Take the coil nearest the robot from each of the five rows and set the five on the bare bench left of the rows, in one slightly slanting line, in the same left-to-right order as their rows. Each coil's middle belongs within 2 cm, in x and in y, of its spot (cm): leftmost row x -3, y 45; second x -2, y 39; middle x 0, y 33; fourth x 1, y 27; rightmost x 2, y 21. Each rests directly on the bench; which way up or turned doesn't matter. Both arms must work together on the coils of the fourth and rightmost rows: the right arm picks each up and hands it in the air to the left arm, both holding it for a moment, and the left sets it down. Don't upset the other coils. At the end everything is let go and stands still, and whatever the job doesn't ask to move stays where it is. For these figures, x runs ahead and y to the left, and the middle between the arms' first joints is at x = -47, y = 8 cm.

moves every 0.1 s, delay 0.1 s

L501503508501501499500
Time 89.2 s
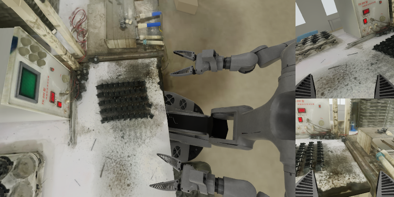C576 R533695348408536518518498598119e695647344 L507689219406532516526530592119e640635144

L502505515502502498500
L503511532503504496482
L504515547505505495482
L504516561506507495473
L503516568507508495482
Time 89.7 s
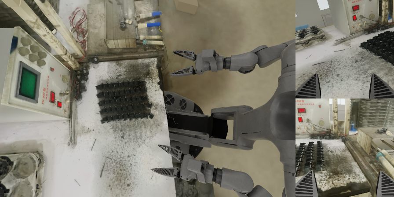C576 R533695348408536518518498598119e695647344 L510697234410538523533521592095e632645144

L501515571507509495472
L498514569507508495483
L495511560506507496478
L494509553506505497487
L496507537504504497488
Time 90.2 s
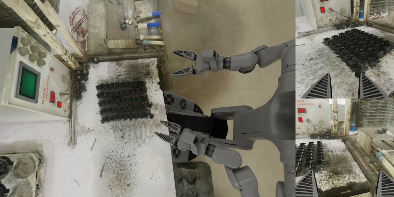C576 R533695348408536518518498598119e695647344 L515708268420545541548505588051e614670154

L495503523503502499500
L498502512
L498500503
L498498500
hold
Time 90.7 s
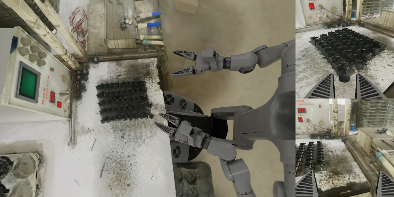C576 R533695348408536518518498598119e695647344 L514710277423545544550501587043e609678160

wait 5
L497503501
L495506503
L490510505
L486513507
L484514508
L484513508
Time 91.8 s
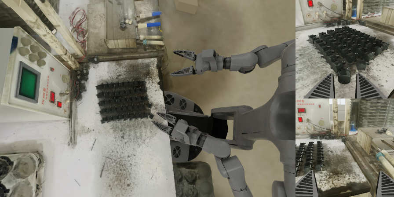C576 R533695348408536518518498598119e695647344 L510715279423545545550501586043e607680162

L487510506
L490507504
L494505503
L496503502
L498501501500500500466
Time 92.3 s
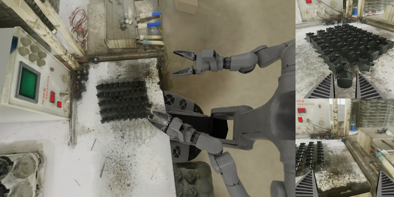C576 R533695348408536518518498598119e695647344 L505719282423545544550501587043e604683165

L499500500500500500466
L500500500500500500483
L500500500500500500483
L501494500500500500483
L502488500
L504480500
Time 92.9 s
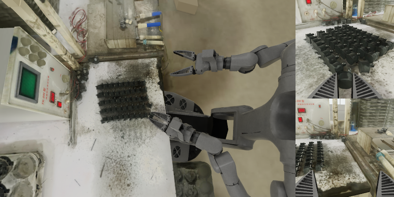C576 R533695348408536518518498598119e695647344 L505718282422545544550501587026e604683166

L505475501
L504477501
L503482501
L502491501
L502497501
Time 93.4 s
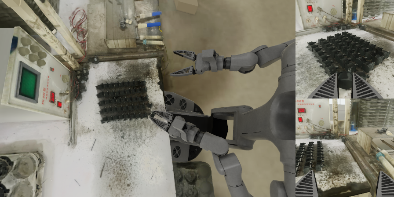C576 R533695348408536518518498598119e695647344 L506708282422544544550501587026e604685168

L502500500
hold
hold
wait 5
L498500492
L496500485
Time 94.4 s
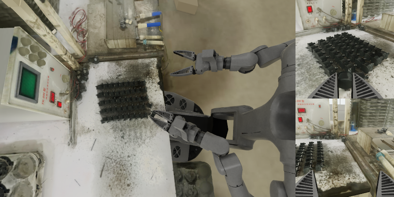C576 R533695348408536518518498598119e695647344 L506707281422545544550501587026e605684167

L494501470
L492501457
L492503444500501498490
L492505437
L493508435
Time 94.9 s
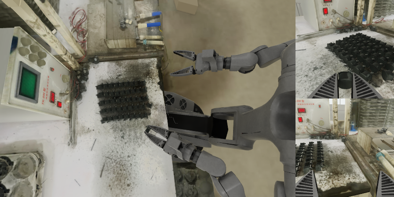C576 R533695348408536518518498598119e695647344 L499705259422544544550501587026e613669153

L494512434
L492511433
L490509431
L488507431500499498490
L487506429
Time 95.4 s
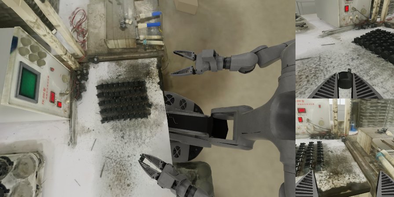C576 R533695348408536518518498598119e695647344 L492706225423545545551501586026e629648144

L487508435
L487510439
L489515454
L492520467
L495520484
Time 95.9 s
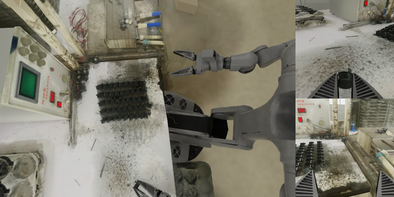C576 R533695348408536518518498598119e695647344 L487712198423547544550500587026e632644143

L496518493
L497510499
L497504499
L498500500499501501518
L498499499499501500518
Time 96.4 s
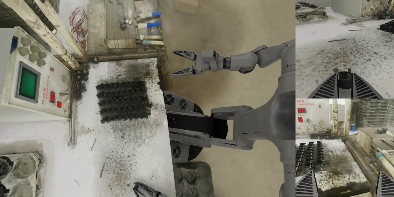C576 R533695348408536518518498598119e695647344 L486719195423546544550500587027e631646143

L499499499499500500515
hold
hold
hold
hold
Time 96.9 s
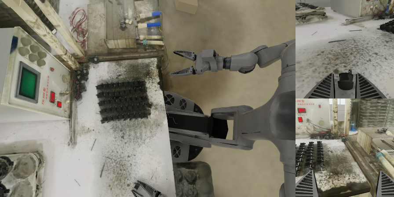C576 R533695348408536518518498598119e695647344 L486718195423547544550501587042e631645143

L501496499
L503491498
L508483502
L512479507
L516482524
L518486538501499500500
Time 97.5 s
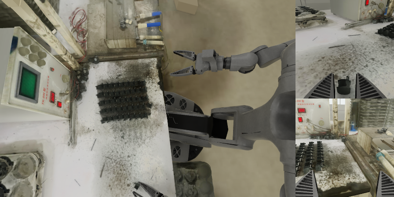C576 R533695348408536518518498598119e695647344 L488711196423546544550502587042e634643144

L518492557
L518498568502499501500
L517499573
L514496571501499503500
L512495572500499503500
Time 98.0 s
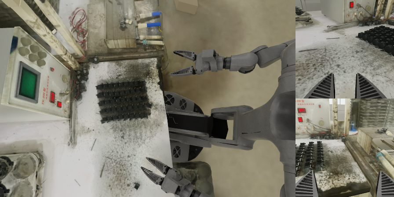C576 R533695348408536518518498598119e695647344 L498710226422545543548499588042e634648146

L511493572500499503500
L509491571500499504505
L507490570500499504505
L505489570500499504500
L502487569501498505500
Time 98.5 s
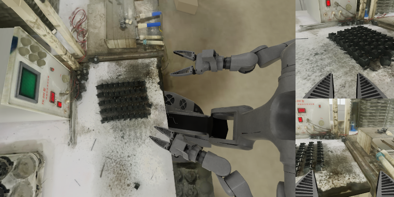C576 R533695348408536518518498598119e695647344 L508713264421545541546499589046e618669154

L500487561502498505500
L500490554501498504500
L499493537501498503500
L498494524
L498497510e506508517
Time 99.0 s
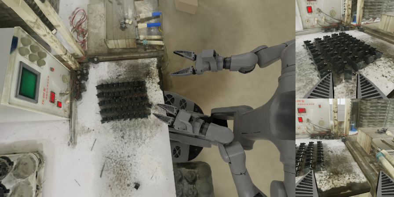C576 R533695348408536518518498598119e695647344 L512710290418541541545500590046e608690177

L497498502e508504509
hold
hold
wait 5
L498503502
L495505503
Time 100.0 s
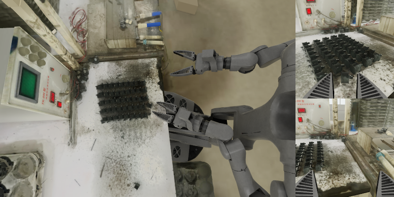C576 R533695348408536518518498598119e695647344 L511710292418540540544500590046e610692180

L489509505
L484510507
L483511508e496504510
L484511509e496504510
L487508507
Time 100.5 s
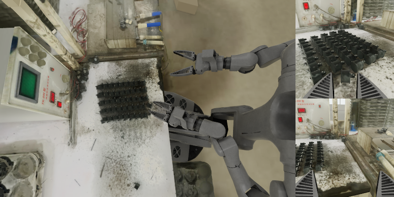C576 R533695348408536518518498598119e695647344 L506717294418541540544501590046e608693183

L489504505
L492501503
L494499503
L497499502500500500463
L498498501500500500463
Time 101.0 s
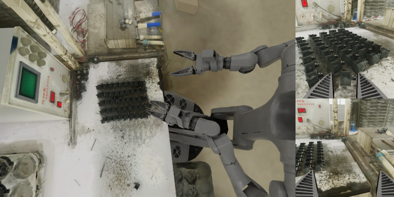C576 R533695348408536518518498598119e695647344 L502719296418540540544501590037e606694185

L499498501500500500481
L499498501501500500491
L500492501501500500491
L502487501501500500491
L503479501
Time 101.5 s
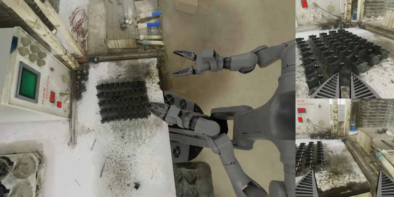C576 R533695348408536518518498598119e695647344 L502718296418540540544501590019e606694185

L504474501
L503475502
L503480502
L502489502
L501495502
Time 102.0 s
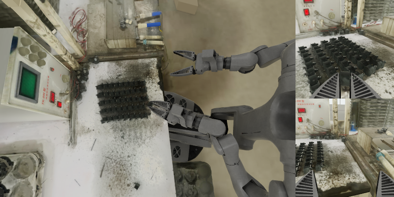C576 R533695348408536518518498598119e695647344 L503709296418540540544501590019e606695188

L501498502
L501498501
L501498501
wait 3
R496502498500498500500 L499500493
R492504495500497499500 L497500486500499500490
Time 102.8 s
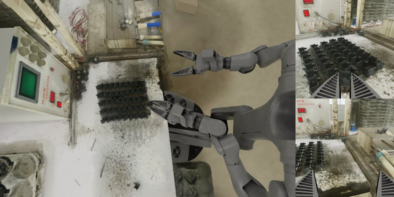C576 R533695348408536518518498598119e694648345 L503707296418540540544500590019e606694187

R483509490500493498481 L495501469500498500490
R476512487500490498481 L493501456500497500490
R468515483500487497472 L492502442500496500490
R463517480500486497482 L492503435500496499490
R461516479501485497472 L494504433500496499490
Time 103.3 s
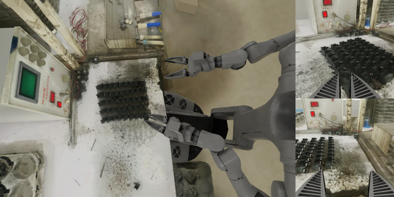C576 R523701341408540503503499600082e684657354 L497707274415540535538501592019e613687174

R461516479501484497482 L495504434500496499490
R464514481500486498477 L494505434500497499490
R468512485500488498487 L494505434500497499490
R477508490501492499489 L494507434500496498490e535467484
R484504494501495499500 L493508433500495498490
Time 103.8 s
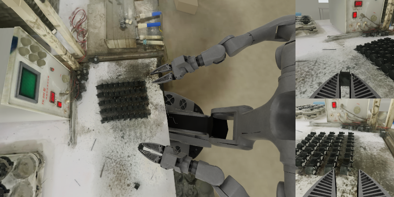C576 R507709332412544482479499598042e664667368 L491706239412539528531502595019e628670157

R493502497 L493510437501495499490
R497501499 L493513442501496499490
R500502499 L495520457500497499490
R501502500 L497523470
R501502500 L498522484
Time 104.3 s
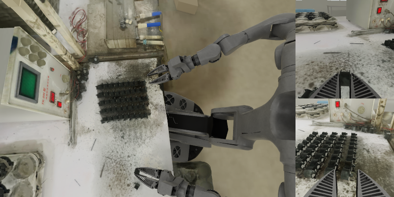C576 R503709331413545479476499597039e659668371 L487712212411540523525501597019e638661155

R501502500 L499520492
L500513498
L499506498
L498501499500499501525
L498499498500499501525
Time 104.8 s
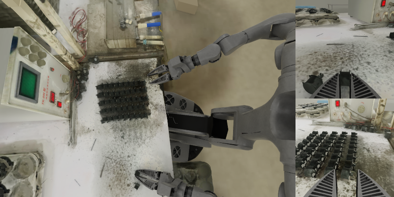C576 R504710331413545479476499597039e659668371 L487719209412541523525500597022e639662155

L498498498500500501518
L499498498
L499499498
L499499498
hold
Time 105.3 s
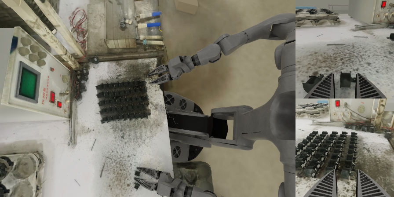C576 R504710331413545479476499597039e659668371 L487719209411540522525500597042e639662155

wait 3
R497503499 L502496500
R495506498 L504491499
R489510497 L509483503502501498500
R484511498 L513479506504501496500
R481508500 L515479518510504492500
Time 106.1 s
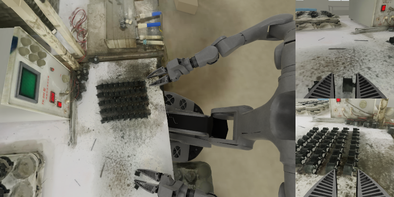C576 R502715329414547478476501597039e656669371 L488713208411540523525499597042e640660154

R480507500 L516481527515507488500
R483504500 L513485537521510485500
R486501501 L510488545525512483500
R500500500500500500500 L500500500500500500500
R500500500 L500500500500500500500
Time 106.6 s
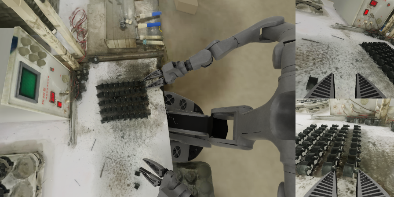C576 R498719328414546478476500597039e651672371 L494706221424547545532467589042e637659153

R504500499 L507497511506502497500
R503498500 L502499507504502497500
R502498499 L501500502
L501500502e499496497
L501501502
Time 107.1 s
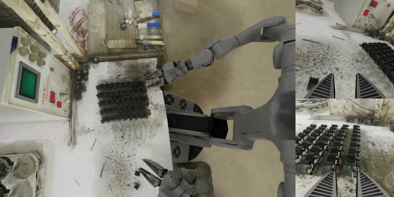C576 R499719328414547479476500597039e652672371 L494706222425547547532464588042e637660153

L501501502
hold
hold
hold
hold
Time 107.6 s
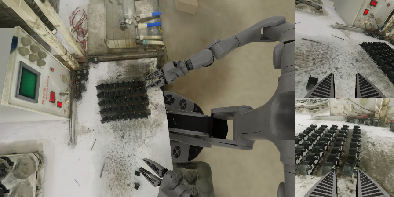C576 R499719328414547479476500597039e652672371 L495706222426547547532464587042e637659152

hold
R501499502
R502498503
R503498504500500501500
R505497504500499502500
R503496505
